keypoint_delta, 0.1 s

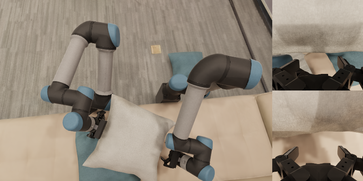R 176 973 -89, -54 79 29, 37 -8 93, 85. L -206 870 56, 18 98 1, -36 8 -93, 85. Camera 1534, 0 95 30, 100 0 0

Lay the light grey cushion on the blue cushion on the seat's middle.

R492490501503503489498501500 L487502478510501501503499504
